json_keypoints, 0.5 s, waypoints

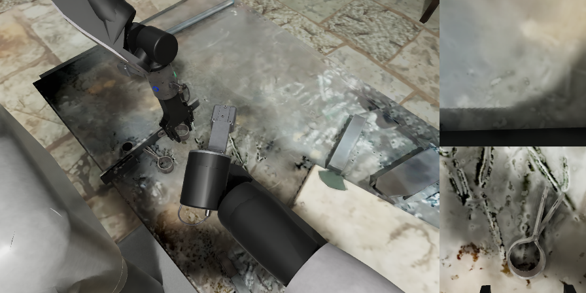R 306 -43 66, 28 20 -94, 60 -80 1, 59. L 344 143 35, 3 -20 -98, 99 12 1, 36. Camera 129 -237 689, 34 37 -86, 74 -67 0
{"right": {"points": [272.3, -67.5, 178.8, 282.4, -11.8, 65.9, 329.2, -75.0, 66.4]}, "left": {"points": [340.0, 167.9, 152.0, 371.6, 146.8, 34.8, 315.6, 140.2, 34.4]}}

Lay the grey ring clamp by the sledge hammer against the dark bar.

{"right": {"points": [272.3, -67.5, 178.8, 282.1, -11.3, 65.9, 329.6, -75.5, 66.4]}, "left": {"points": [340.3, 170.7, 138.0, 380.4, 150.6, 20.7, 306.5, 142.0, 20.5]}}
